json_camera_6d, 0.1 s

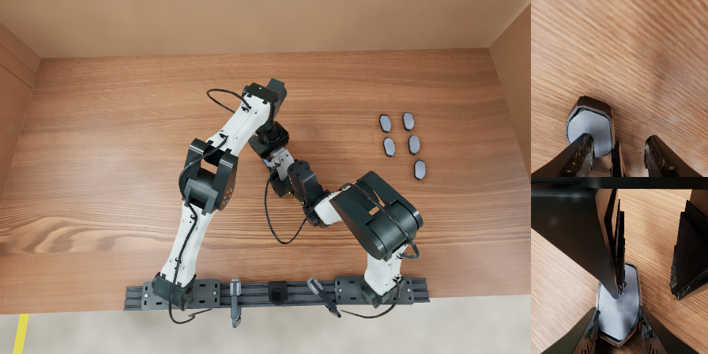R 26 -32 949, -50 -47 73, 79 -59 17, 30. L 24 -67 952, 21 51 84, 81 -57 14, 30. Camera 903, -4 -32 -95
{"right": {"position": [0.026, -0.032, 0.949], "rotation": [-0.347, -0.662, -0.664, 0.792, -0.586, 0.171], "gripper": 0.030}, "left": {"position": [0.024, -0.067, 0.952], "rotation": [-0.548, -0.649, 0.529, 0.811, -0.568, 0.144], "gripper": 0.030}}

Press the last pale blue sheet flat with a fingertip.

{"right": {"position": [0.027, -0.033, 0.942], "rotation": [-0.343, -0.649, -0.679, 0.787, -0.594, 0.170], "gripper": 0.025}, "left": {"position": [0.019, -0.080, 0.920], "rotation": [-0.538, -0.677, 0.502, 0.811, -0.578, 0.089], "gripper": 0.029}}
